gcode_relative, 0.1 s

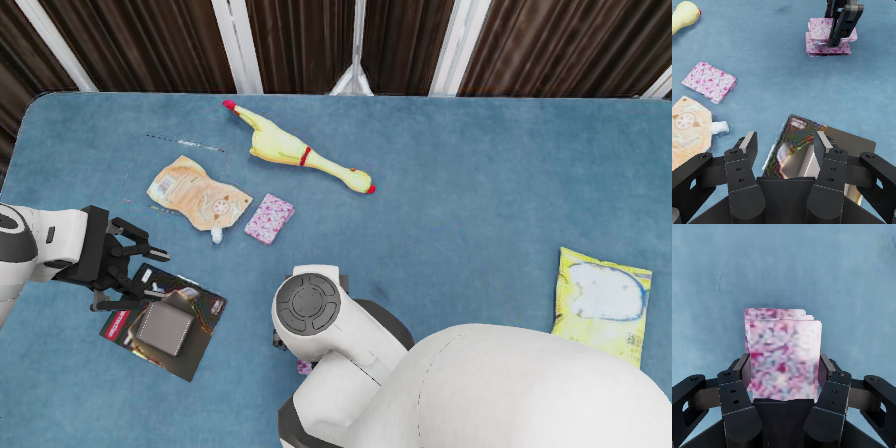R 341 16 38, 0 -2 -100, 4 -100 2, 56. L 424 272 133, 2 -60 -80, -100 -4 0, 52. Camera 232 -8 874, 36 1 -93, 4 -100 1

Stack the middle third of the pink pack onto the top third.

T1 G91 G1 X0.1 Y0.1 Z0.3 A0.0 B0.0 C0.0 S16.2
